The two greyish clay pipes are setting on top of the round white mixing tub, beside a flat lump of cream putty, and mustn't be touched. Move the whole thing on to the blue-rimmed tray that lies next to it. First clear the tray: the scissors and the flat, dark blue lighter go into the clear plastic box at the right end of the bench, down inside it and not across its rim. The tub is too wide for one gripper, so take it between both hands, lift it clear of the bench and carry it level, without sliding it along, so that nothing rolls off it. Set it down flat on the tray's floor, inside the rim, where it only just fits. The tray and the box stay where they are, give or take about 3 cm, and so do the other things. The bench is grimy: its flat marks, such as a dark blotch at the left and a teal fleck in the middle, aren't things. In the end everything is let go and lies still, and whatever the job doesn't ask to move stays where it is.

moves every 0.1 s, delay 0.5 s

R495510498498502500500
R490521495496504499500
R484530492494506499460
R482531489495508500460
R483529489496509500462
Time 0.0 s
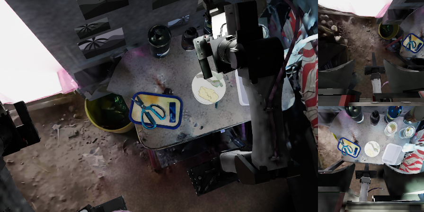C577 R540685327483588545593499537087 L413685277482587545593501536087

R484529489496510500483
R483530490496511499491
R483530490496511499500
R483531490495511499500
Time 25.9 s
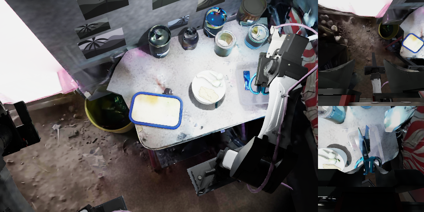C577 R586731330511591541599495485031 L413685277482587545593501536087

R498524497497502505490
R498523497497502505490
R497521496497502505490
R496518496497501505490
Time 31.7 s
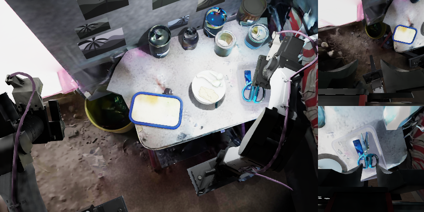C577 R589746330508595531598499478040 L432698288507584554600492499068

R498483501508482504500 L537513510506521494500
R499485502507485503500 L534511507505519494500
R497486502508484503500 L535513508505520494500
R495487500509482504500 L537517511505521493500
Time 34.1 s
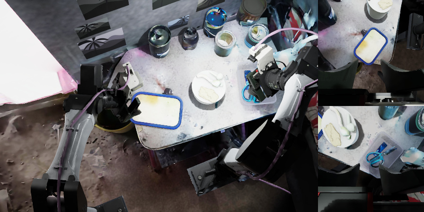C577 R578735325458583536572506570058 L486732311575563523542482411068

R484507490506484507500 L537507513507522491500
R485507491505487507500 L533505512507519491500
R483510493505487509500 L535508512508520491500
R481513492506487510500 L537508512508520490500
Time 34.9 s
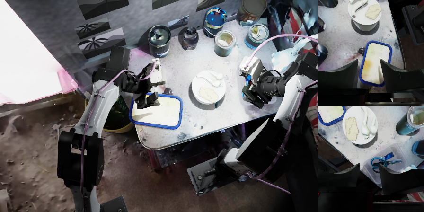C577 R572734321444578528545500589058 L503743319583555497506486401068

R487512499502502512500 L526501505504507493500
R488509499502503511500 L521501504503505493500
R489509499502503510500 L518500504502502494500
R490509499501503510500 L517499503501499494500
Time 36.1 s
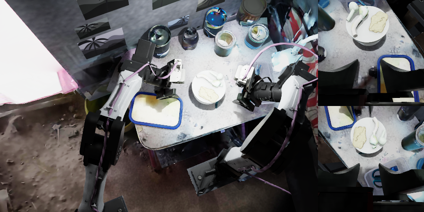C577 R564741321429565528535498594058 L522754328587548492490500400068

R494505497499503506500 L504484497
R494505496499503506500 L504483497
R496504497499503505500 L504485498
R498502498499502504500 L503490498
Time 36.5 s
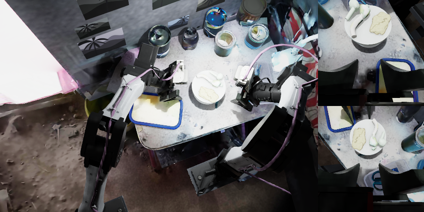C577 R563742321428563529535498594058 L523755327587548494495497400068

L502497498
L501501498
L501501498
hold
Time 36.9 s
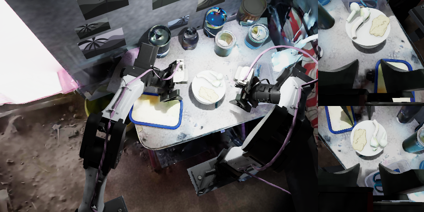C577 R562743320426560529537500593058 L523751327588548495495497400068

hold
hold
hold
hold
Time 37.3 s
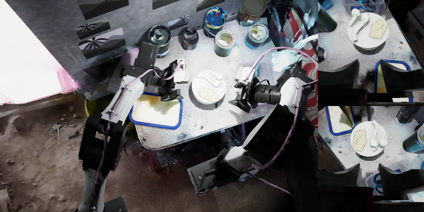C577 R562743321425559530538501593058 L524750327588547495495498400068

R492504502500499502500 L507500500500499499500
R484508504501499504500 L514499499500497498500
R479511506502499506500 L520498496498494497500
R475510507502499508500 L522496494495493497500
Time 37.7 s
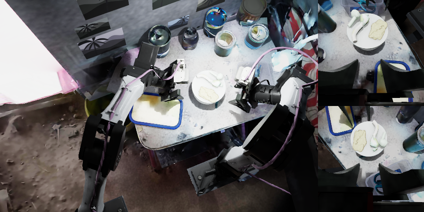C577 R562743321425559530538501593058 L524750327588547494495498400068

R478507506501500508500 L517494495494493498500
R481503505500501508500 L512494497494493500500
R485498503499501507500 L508495496496496500500
R486496502498500507500 L508494495498499500500
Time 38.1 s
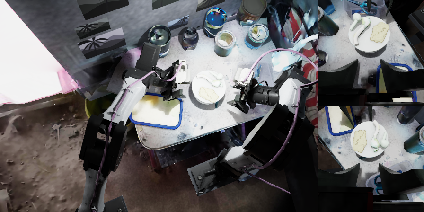C577 R560745321424557531537500593058 L529751327590543497496502400068

R486495501499500507500 L510493493499501499500
R485494501499499507500 L512492492500503498500
R484493500499499507500 L514491490500504498500
R483493500499499508500 L516490488500505497500
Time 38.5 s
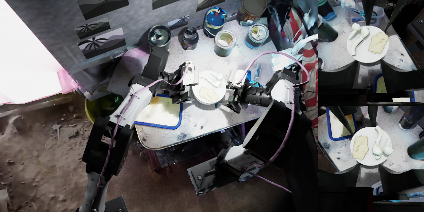C577 R555748322421552531537501593058 L534750326592540499499499400068

R481492500499499509500 L518489486501506497500
R481492500499499509500 L519489485501506496500
R481492500499499509495 L518489486501506496495
R481492500499499509495 L518489486500506497495
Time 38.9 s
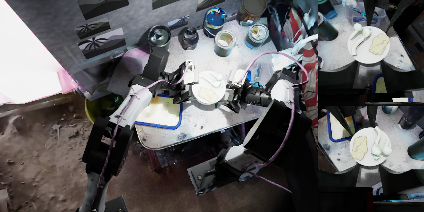C577 R555748322420551532538502593058 L534750326592540500501497400068

R481492500498499509495 L518489486500506497495
R480492499498499509495 L519488486501506497508
R480492499498499509495 L519489487501506497500
R480492499498499509495 L519488487501506497500
R480492499498499509495 L519488487501506497500
R480492499498499509495 L519488487501506497500
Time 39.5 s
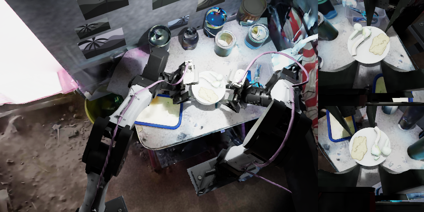C577 R555748322420551532538501593055 L534750326592540500501497400068

R480492499498499510500 L519488487501506497500
R480491499498499510500 L519488487501506497500
R480491499498499510500 L519488487501506497500
R480491499498499510500 L519488487501506497500
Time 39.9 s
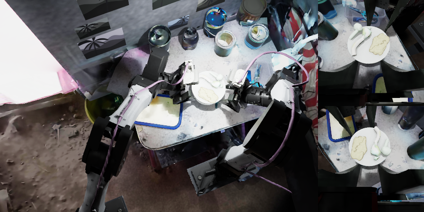C577 R555748322420551532538501593053 L534750326592540500502497400068

R480491499498499510500 L519488487501506497500
R480491499498499510500 L519488487501506497500
R480491499498499510500 L519488487501506496500
R480491499498499510500 L519488487501506497500
R481487502501500509500 L514486490501506496500
R482483504503500508500 L510483493502505496500
R481479504504500507500 L507480490501505496500
R481475504505500507500 L505477488500505496500
R478471501505499507500 L502471485501505496500
R477470500505499507500 L501467484501505496500
R478472500505499507500 L502469485501506496500
R480476501505500506500 L503472486502506495500
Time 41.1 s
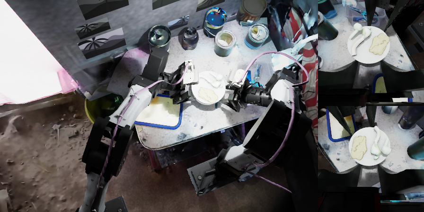C577 R555747322420551532538501592050 L534750326592540500502496400068

R483481502504500506500 L506478488502506495500
R484484503503500506500 L508481489502506495500
R486486504503500507500 L509483490502506495500
R486487504503499507500 L509483490502506495500
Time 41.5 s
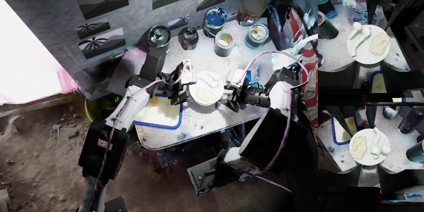C577 R552743321420551532538500593049 L531746324591541500503494400067

R486487504503499507500 L509483489502506495500
R486487505503499507500 L509483490502506495500
R487488505503499506500 L510484490502506495500
R488488504503500506500 L511484490502507495500
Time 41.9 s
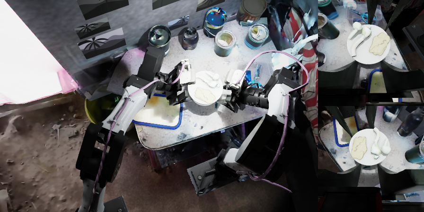C577 R551741320420551533538499592049 L530744323591541501503495400067

R488488504503500506500 L511484490502507495500
R486488504503499506500 L509484490501506495500
R485489504504498505500 L507483489501504495500
R479488502504496505500 L500482487501502495500
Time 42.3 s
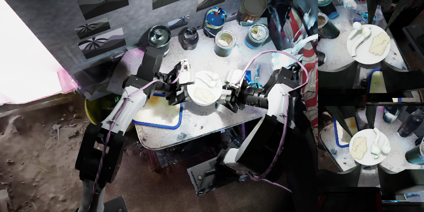C577 R551740320420550533538500593049 L530743323591541501503495400067

R474488500504495505500 L494482485501501495500
R468489498504493506500 L488482483501499495500
R463489497503492506500 L484482481501498495500
R458489495503490506500 L479482479500496495500
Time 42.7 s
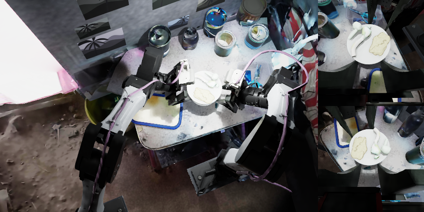C577 R550740320420550532537500593049 L529744323591541501504495400067

R456488493502490506500 L476482479500495495500
R453487491501489507500 L475483478500495495500
R452487490500489508500 L473484478500494495500
R452488489500489508500 L473486479500494496500
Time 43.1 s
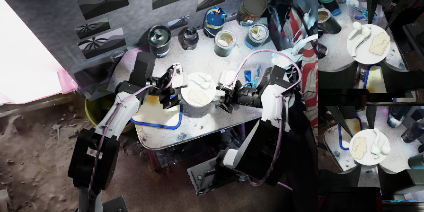C577 R543740318417549527530498595049 L522743320591541508511496401067

R452488488499489507500 L474487479500494496500
R455487488498490507500 L477489481500495496500
R458487488497490507500 L480490482500496495500
R470488490497493507500 L492491486500500495500
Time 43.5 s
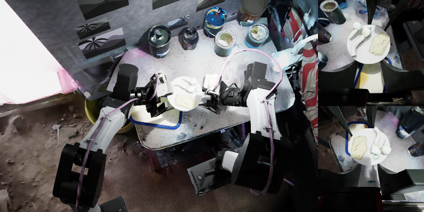C577 R531739316415549517517495598049 L509741314589541520523497403067

R474489490497494506500 L496492488500501495500
R474489491498494506500 L496492489500501496500
R477488492499494507500 L499492490500502496500
R480491493498495507500 L502493492500503496500
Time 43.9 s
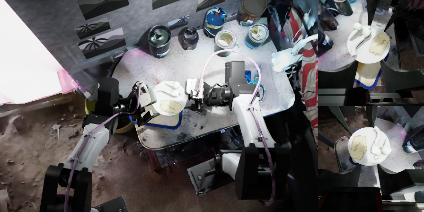C577 R519738313413549508505493600049 L497740309586540531535498406067

R482494493498495506500 L504495493500503496500
R483495493498496506500 L505499493499504496500
R485495494498496506500 L507501494499504496500
R487494494498496506500 L508502494499505496500
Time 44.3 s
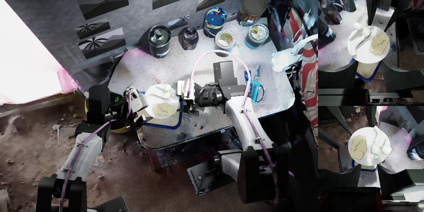C577 R514739311413549503501495600049 L493740307584540536540498408067

R487494495499496507500 L509504494498505496500
R487494495499496507500 L509506494497505496500
R487494495499496507500 L509508494496505496500
R487493495499496507500 L509508494496505496500
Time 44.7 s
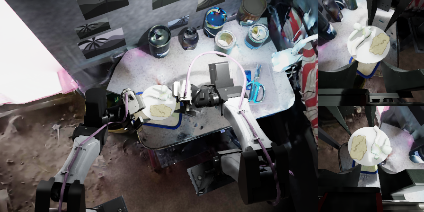C577 R512740311413549503501496600049 L491740306584540537541498409067

R487492495499496507500 L509507494496505496500
R488491495498496507500 L509506494496505496500
R488490495499495507500 L509506494496505496500
R487490495499495507500 L509505494496505496500
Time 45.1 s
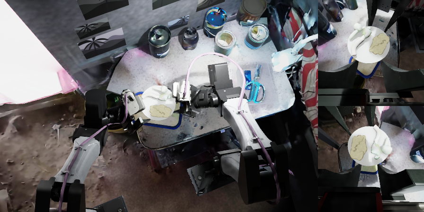C577 R512741311413549503501496600049 L491741306584540537541499409067

R487489496499496507500 L509505494496506496500
R488489496499496507500 L509505494496506496500
R487489495499495507500 L509504495497505496500
R488489496499495507500 L509504495497505497500
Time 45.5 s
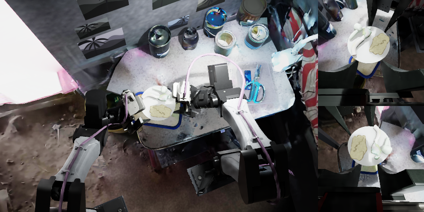C577 R512742311413549503501496600049 L491742306584540537542498409067

R486492495499495507500 L509507493497506496500
R485494495499495507500 L509509493497507496500
R484498494499495507500 L508513492497507496500
R483501492498495507500 L507517490497508495500
R483502492498495507500 L507518489496508495500
R484501492498495507500 L508517489496508495500
R485497493498495507500 L509513490497507496500
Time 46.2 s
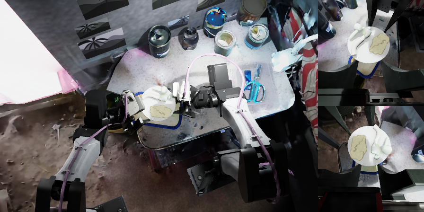C577 R512742310413549502501497600049 L491742305584540537542498409067

R486496493499495507500 L509511490497507496500
R486496494499495507500 L509512490497507496500
R486495495499495507500 L510510491497507496500
R487495494499495506500 L509511490496507496500
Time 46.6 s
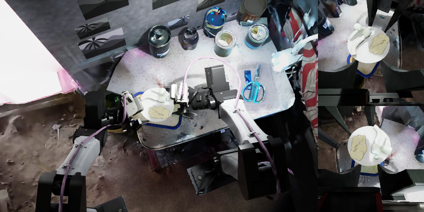C577 R511746310413549502501498600049 L490746305584540537542497409067

R488496494499495506500 L509512489496507496500
R488497494499495506500 L509513489496507496500
R488496493498496506500 L510512489495506496500
R489495493499496506500 L510512488495506497500
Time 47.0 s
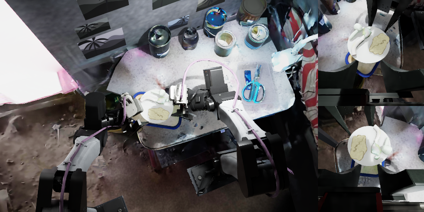C577 R510749310413550502501499600049 L489749305584540537541496409067

R489494493498496506500 L510512488494506497500
R489493493498495506500 L509511489495506497500
R489493493498495505500 L510511489494506497500
R489493494499495506500 L510511488494506497500
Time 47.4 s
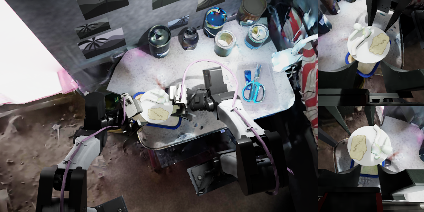C577 R510749310413549502501498600049 L489749305584540537541497409067

R489493494499495506500 L510511489495506497500
R489493494498495506500 L510511489495506497500
R495496500500499502500 L502515492494502499500
R501499507502502499500 L494519496493499501500
R506499507502501500538 L491518494494499501520
R510498506502501500538 L487518493494499501520
R516494506502501499521 L480514491495499502512
R521489510504500498500 L474508493497498504500
R521479516507499496500 L472496496501497505500
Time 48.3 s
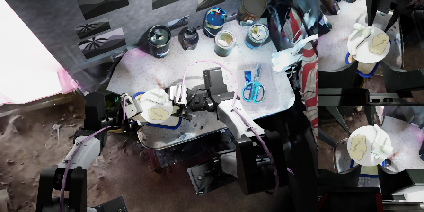C577 R510749310413549502501499600049 L489749305584540537541497409067

R521473520510498496500 L473485499505498506500
R518471520510498495500 L476479502507498507500
R517472519510498494500 L478478506508499507500
R513480518510498494500 L483483513508498506500
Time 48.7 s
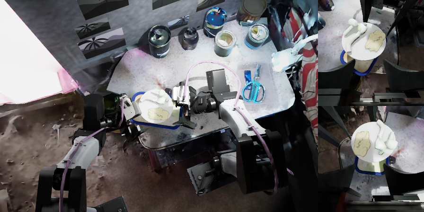C577 R514750306413550498503508600086 L487751300585541531539490408086

R510489517510499494500 L486490517508498505500
R509496514509500494500 L489497515504497504500
R508497512507500495500 L489500513502497504500
R508496512507500495500 L489499513502496503500
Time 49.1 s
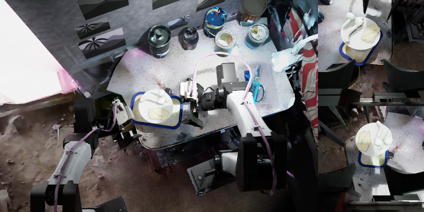C577 R518742307414551496502510599086 L483746295584544531539490408086

R507496512507501495500 L489499513502496503500
R506497510505501496500 L491501511501497503500
R504498505503501497500 L493503507500498503500
R503499504 L496505504
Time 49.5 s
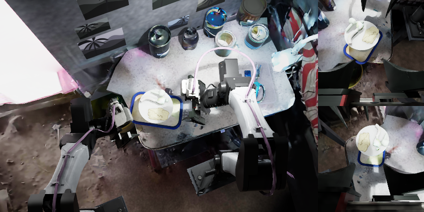C577 R519740308414552497500507600086 L481743296584544532538495407086

R501500502 L497507501
L499505500
L499503499
hold
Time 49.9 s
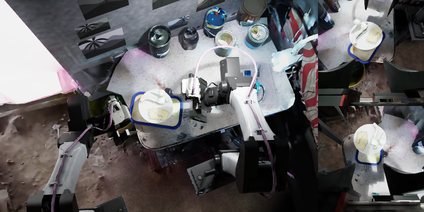C577 R521739310416555499501502600086 L479741299583544535539499408086

hold
hold
hold
hold
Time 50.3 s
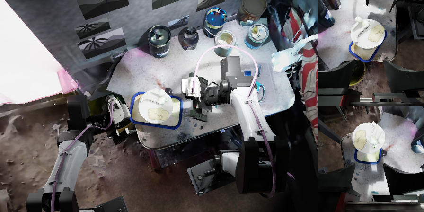C577 R521739311417556500501501600086 L478743299582546535540498408086

hold
hold
hold
hold
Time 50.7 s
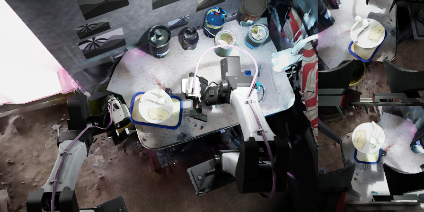C577 R521739311417556500501501600086 L478743299582546535540498409086

hold
hold
hold
hold
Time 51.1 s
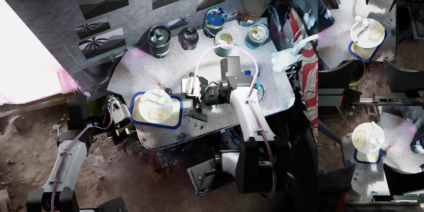C577 R521739311417556500501501600086 L478743299582546535540498409086

hold
hold
hold
hold
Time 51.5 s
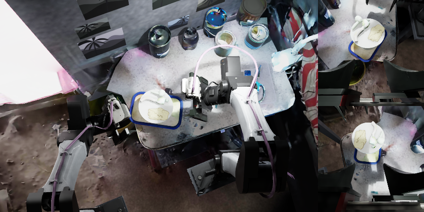C577 R521739311417556500501501600086 L478743299582546535540498409086

done
